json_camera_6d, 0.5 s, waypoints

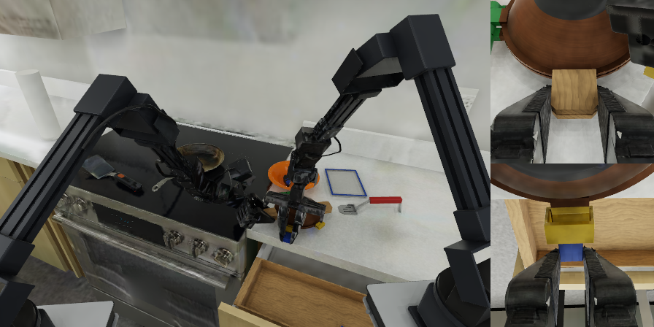R 105 188 730, -13 95 28, 92 22 -32, 17. L 69 143 813, 85 34 41, 18 54 -82, 34. Camera 596, 0 -84 -54
{"right": {"position": [0.105, 0.188, 0.730], "rotation": [0.366, -0.214, 0.906, 0.922, 0.217, -0.322], "gripper": 0.017}, "left": {"position": [0.069, 0.143, 0.813], "rotation": [0.498, -0.774, -0.392, 0.183, 0.535, -0.825], "gripper": 0.034}}

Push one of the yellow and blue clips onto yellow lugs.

{"right": {"position": [0.110, 0.179, 0.741], "rotation": [0.367, -0.220, 0.904, 0.921, 0.220, -0.321], "gripper": 0.000}, "left": {"position": [0.069, 0.143, 0.814], "rotation": [0.497, -0.774, -0.391, 0.183, 0.535, -0.825], "gripper": 0.000}}
